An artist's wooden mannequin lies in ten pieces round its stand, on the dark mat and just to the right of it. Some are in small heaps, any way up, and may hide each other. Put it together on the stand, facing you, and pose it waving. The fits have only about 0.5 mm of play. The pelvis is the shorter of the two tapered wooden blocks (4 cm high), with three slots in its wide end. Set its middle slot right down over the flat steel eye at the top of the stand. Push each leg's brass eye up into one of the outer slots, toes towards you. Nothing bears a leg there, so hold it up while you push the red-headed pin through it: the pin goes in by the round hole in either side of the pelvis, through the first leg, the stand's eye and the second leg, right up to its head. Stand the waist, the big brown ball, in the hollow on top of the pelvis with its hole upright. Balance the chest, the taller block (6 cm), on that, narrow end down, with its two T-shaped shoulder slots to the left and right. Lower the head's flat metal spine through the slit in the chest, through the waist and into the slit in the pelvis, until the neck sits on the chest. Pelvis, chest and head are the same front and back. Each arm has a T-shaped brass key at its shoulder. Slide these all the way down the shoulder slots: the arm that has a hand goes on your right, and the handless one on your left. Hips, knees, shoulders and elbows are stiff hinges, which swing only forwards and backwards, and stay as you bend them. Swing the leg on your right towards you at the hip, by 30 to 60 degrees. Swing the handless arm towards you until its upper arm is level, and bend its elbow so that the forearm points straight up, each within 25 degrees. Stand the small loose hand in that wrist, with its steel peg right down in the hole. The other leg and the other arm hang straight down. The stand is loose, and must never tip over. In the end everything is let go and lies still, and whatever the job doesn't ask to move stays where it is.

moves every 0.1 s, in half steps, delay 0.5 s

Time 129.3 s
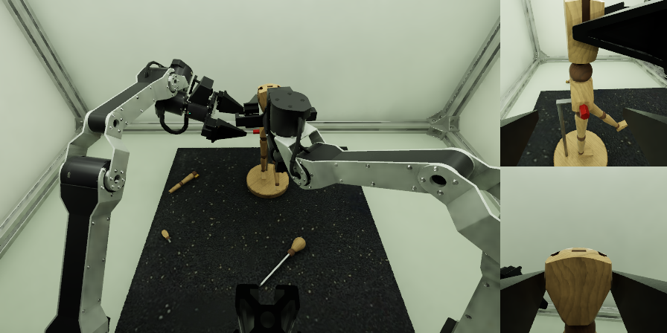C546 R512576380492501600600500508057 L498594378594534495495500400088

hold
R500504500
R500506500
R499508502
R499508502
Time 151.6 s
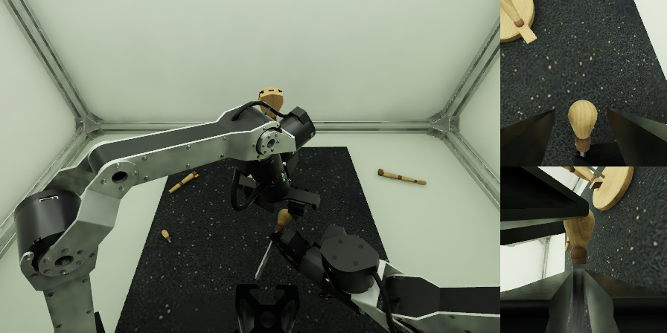C546 R510620314439538570547588493011 L518618325526596505585480451054

L503500499500500500484
L503500497500500500484
L500500500500500500484
L500500500500500500492
L500500500500500500492
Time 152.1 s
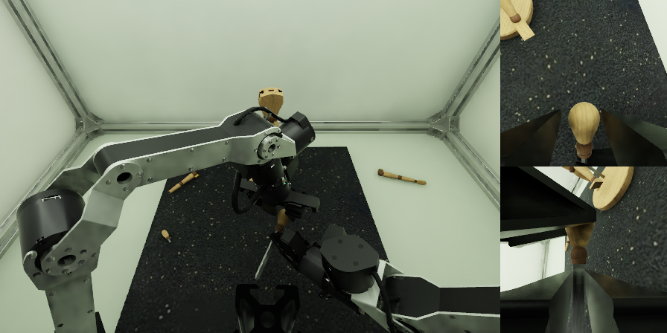C546 R510620314439538570547588493011 L518619325526596505585480451034

L500500500500500500492
hold
hold
hold
hold
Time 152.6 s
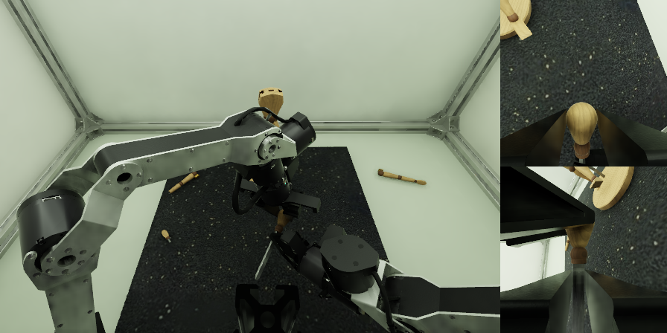C546 R510620314439538570547588493011 L518619325527596505585479451030

hold
hold
hold
hold
R499500502500500500520
R499500502500500500520
R500500500500500500516
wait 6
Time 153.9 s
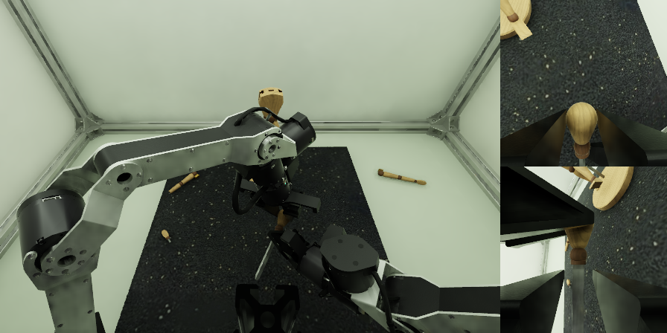C546 R510620314439538570547588493029 L518619325527596505585479451030

R511494489
R520488476
R528480468 L501474513504504491490
R527472465 L502446529509506482490
R517476479 L500452528508504484490
R514472482 L501442530511504483490
R518472481503500499500 L499436530512506481490
R519468479 L497428535515506478490
R506444507514496493500 L490408541521508474490
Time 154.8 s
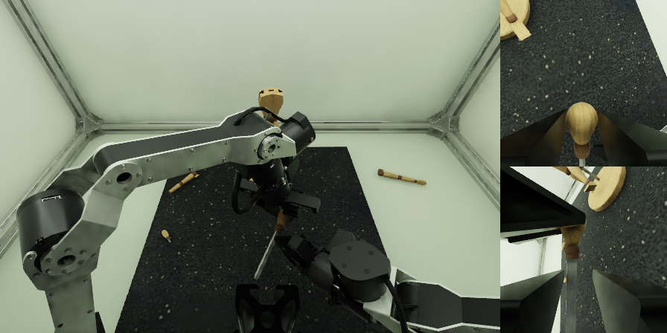C546 R515619310441540570550586492029 L518617326529595505583477448030

R497428535522492483500 L488396542524510471490
R492422559524494477500 L483386543527508470490
R494428571520496476500 L481384542529508471490
R496440576519496473540 L484386541531508471490
R496444580520496471540 L487390544531506471490
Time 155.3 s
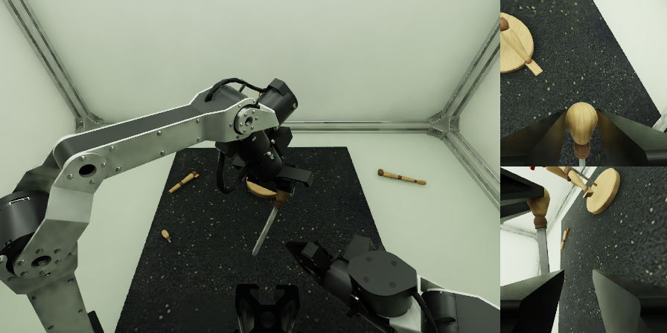C546 R519616306442541570553585494029 L518604332543590511577471443030

R498446581518496471540 L491394546530506473490
R499446584518496471527 L494398549530506473490
R501444584520496471515 L497402552530506473490
R499444585520496471505 L498406553530506473490
R499446584518494471500 L503412559530508473490
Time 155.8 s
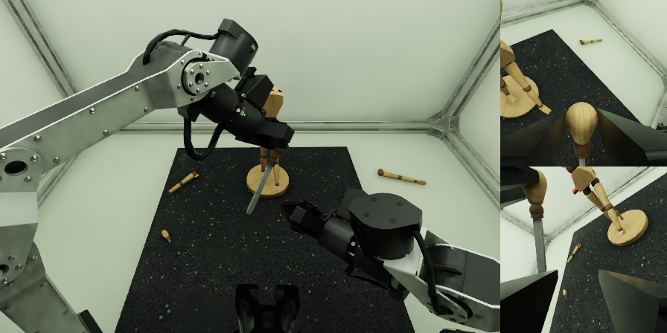C546 R517598321445539574571569517061 L515578343565571526563468429030

R497446583517494472500 L504418562530508473490
R499448584519496473500 L506426567529508475490
R497448583520494471500 L506430567529508475490
R497452583518494471500 L505438569528508477490
R497454583518494471500 L501444569528510477490
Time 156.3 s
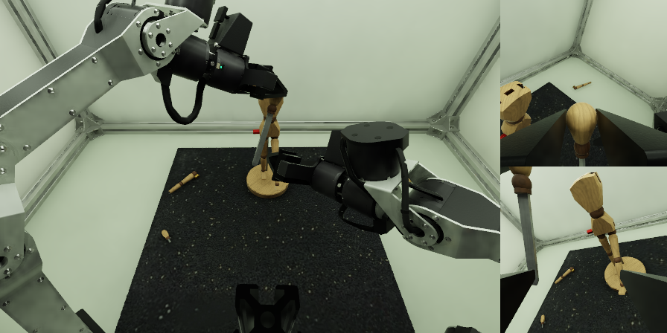C546 R517583340450538578584544532087 L515554354581547535551473418030

R500464571514496475500 L497458557524510482490
R502478555509498482500 L493474545520506488490
R503486542508498486500 L494482532514504491490
R502488533506498490500 L495482524512504492490
R500492526504498491500 L495486519509504495490
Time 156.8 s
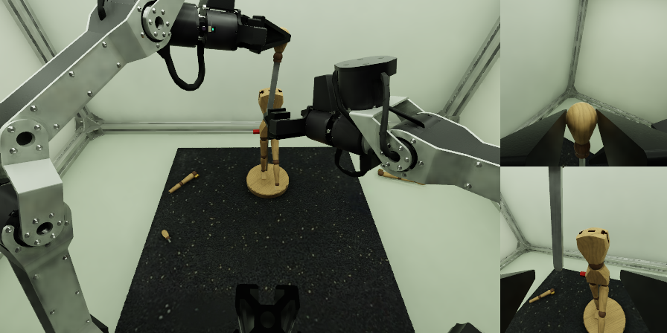C546 R517569358455535582589514543087 L517537368591519536539485409030

R500496515 L493496517509502495490
R499500508 L492504516510502495490
R499504502 L490514513508502497490
L491516512508502497490
L491512512508504497490
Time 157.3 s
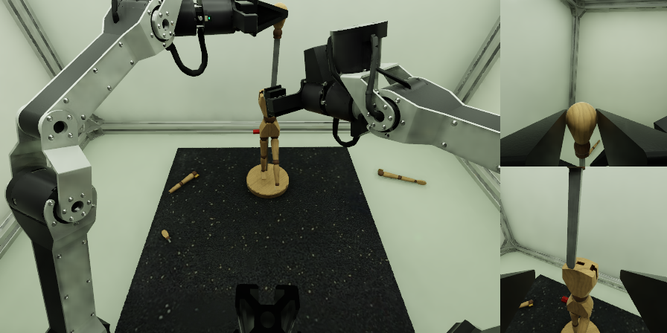C546 R518564367458534584589500545087 L516532375594507533533493406030

L493508508505502498490
L493504506
L497504503
L495498502
L496496500
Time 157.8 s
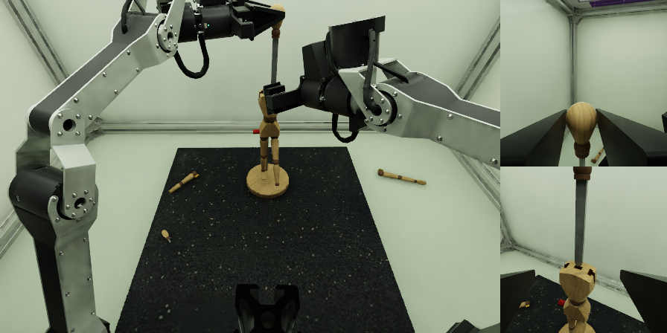C546 R518564368458534584589500545087 L515534378595502531531499405030

L496496500
L497496501
hold
hold
hold
hold
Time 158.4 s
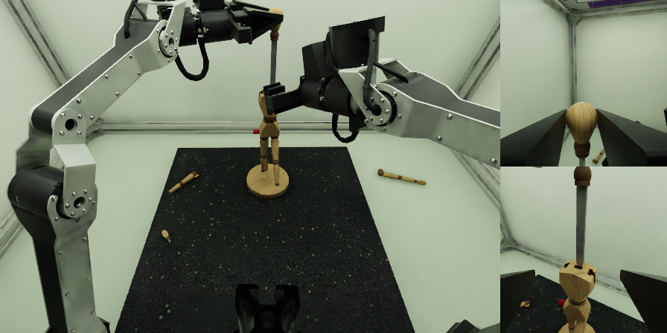C546 R518564368458534584589500545087 L515535378595501531531500405030

L502506501502496501490
L503510499503490503490
L503508497501492503490
L506502491
L504500495
L503504497
L503506497
L503508497
L503506497
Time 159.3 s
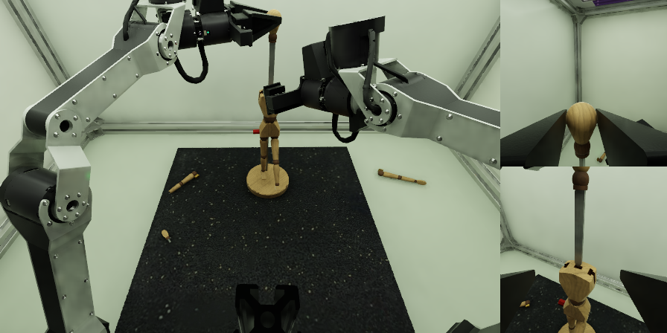C546 R518564368458534584589500545087 L514536379594502535535500406030

L503506497
L503506499
L503506499
L503504497
L503502497
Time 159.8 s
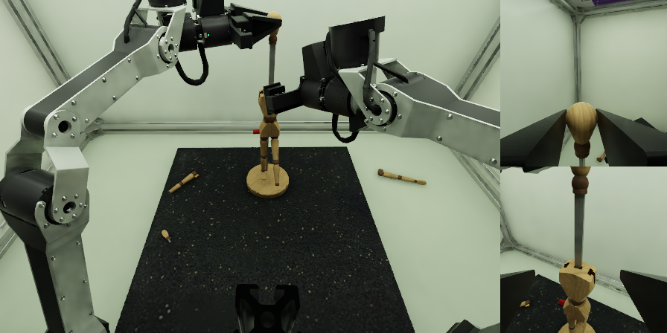C546 R518564368458534584589500545087 L514537379594502535535500406030

L503498497
L503498497
hold
hold
hold
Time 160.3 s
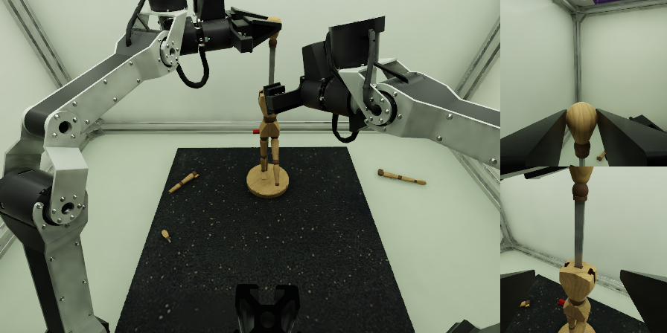C546 R518564368458534584589500545087 L514539379594502535535500406030

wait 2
L499512502
L499524502
L497534501
L497534501
L497524501
L497518501
L497520503
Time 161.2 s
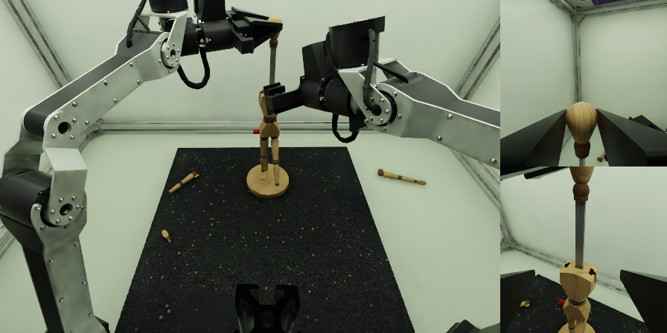C546 R518564368458534584589500545087 L515540379594501535535501406030

L497522503
L497522501497498501490
L497520503
L497520503
L497508501
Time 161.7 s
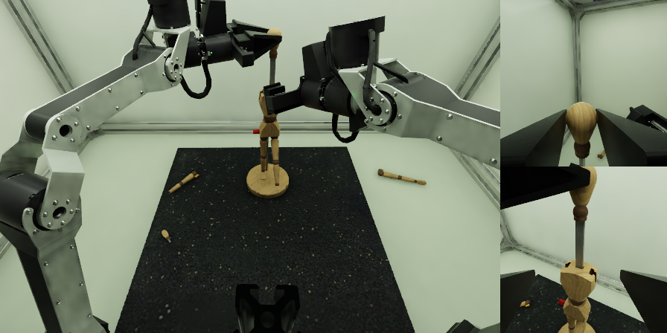C546 R518564368458534584589500545087 L515544378594501535535502406030

L497504501
hold
hold
L497510501
L497518501
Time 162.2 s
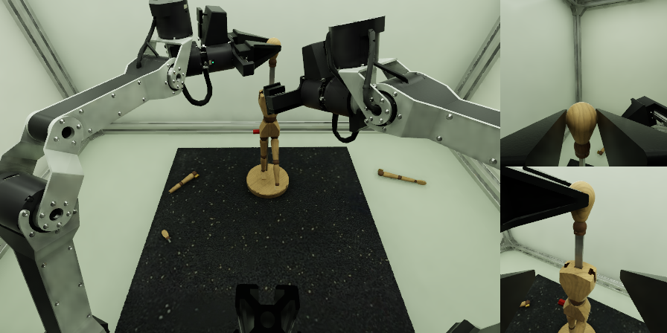C546 R518564368458534584589500545087 L515549379594502535535500406030

L497526501498502499490
L497526503
L495520502
L494518504
L494518504
L495518502
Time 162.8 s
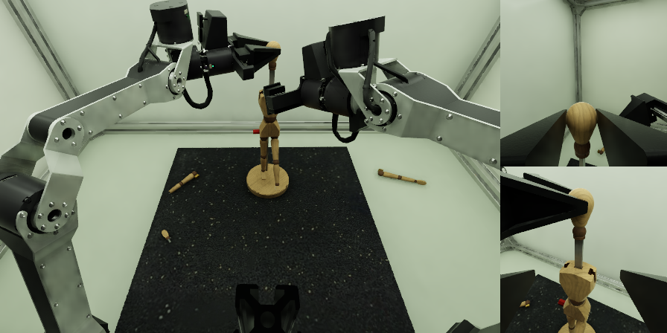C546 R518564368458534584589500545087 L515551378594501535535501406030

L494514504
L496514505
L497512503
L497512503
L497508503
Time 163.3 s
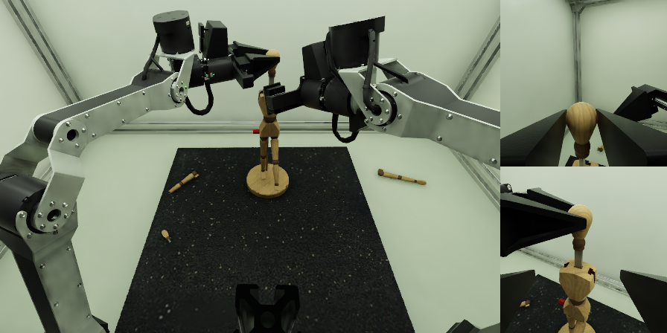C546 R518564368458534584589500545087 L514554378594501535535501406030

L497504503
L497502503
L497502503
L497502503
L497502503
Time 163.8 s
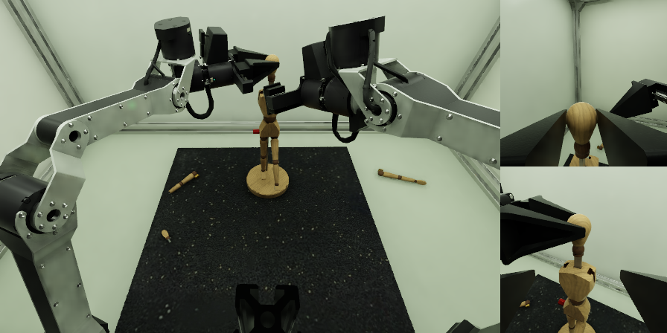C546 R518564368458534584589500545087 L514556378594501535535501406030

hold
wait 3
L500510500
L502518501
L503518499
L503516499
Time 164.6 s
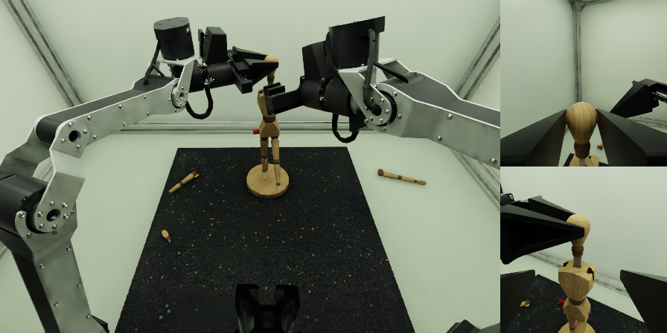C546 R518564368458534584589500545087 L514556379594501535535500406030

L504518501
L504520501500498500490
L504522501
L503526503
L504522501
L504516501
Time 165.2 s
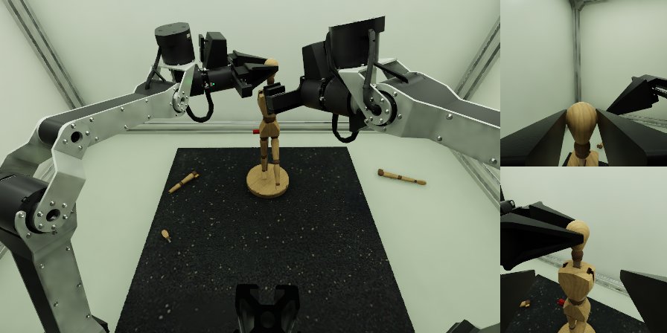C546 R518564368458534584589500545087 L514558378594500534534501406030

L503512503
L504506501
L504506501
L504506501
L504506501
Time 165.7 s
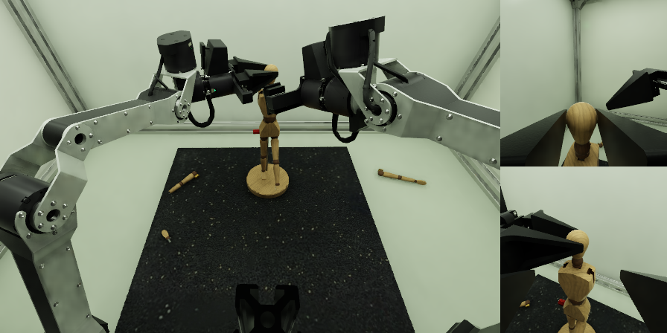C546 R518564368458534584589500545087 L514561378594500535535500406030

L502506501
L502504501
L501504503
L501504503
L499504502
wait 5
R523520507495498490492 L499502502498500499520
R544540515492496477492 L499502502498500499520
R542536514492500482484 L501500496498502499514
R542538512491500484484 L501488492
R548542508490494481484 L501488492
R558550510487496478484 L502488494
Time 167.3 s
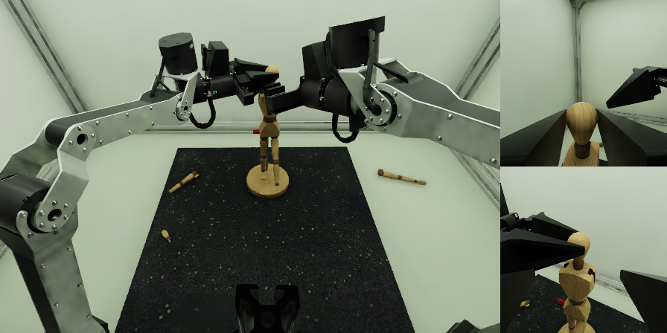C546 R518565368457536583588498547085 L514562379593500536536501407035

R564554508485496477484 L490492492
R563554503485494479484 L478496489
R566552502484494481490 L468496489
R544534502490498487495 L476498495
R543534500489496489500 L479498494
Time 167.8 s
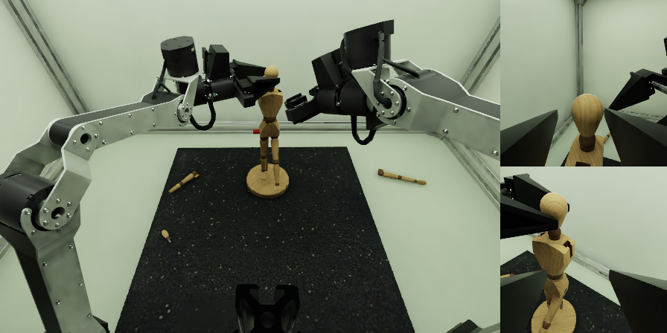C546 R530575370462549578585485550058 L514564380593501536536500407048

R551540496488492487500 L476500490
R568550497483494483500 L468500489
R546534499489498489500 L477496493
R545532501488496491500 L480496492
R553534502485492488500 L477498489
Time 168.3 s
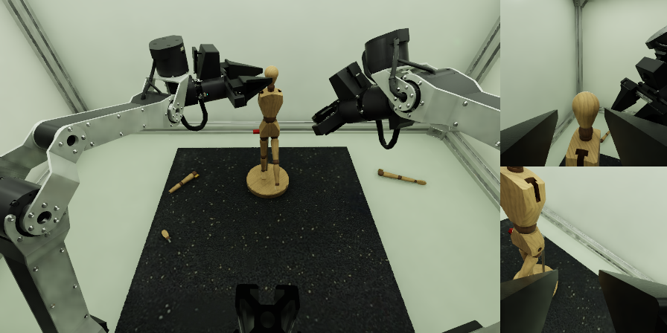C546 R541585370465562571579478558041 L510563378594501535535500406048

R570544502482494484500 L468500488
R547530506488496491500 L478500491
R546530509488496491500 L491500494
R553532512488492487500
R569540516484492485500
